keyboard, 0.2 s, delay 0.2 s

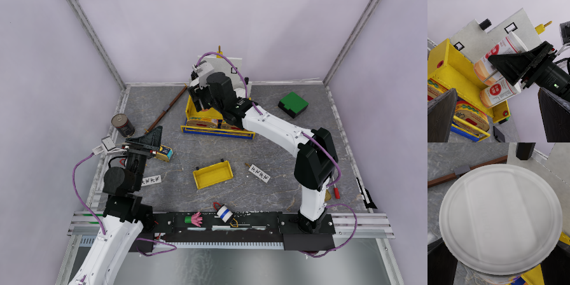R -69 597 546, -54 32 78, 81 -6 58, 66. L -218 569 361, 11 -21 97, 52 -82 -24, 72. Camera 857, -3 87 49, 100 3 0

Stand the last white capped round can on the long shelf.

R> d4 f34 w8 k1 l3 x40 L> x1
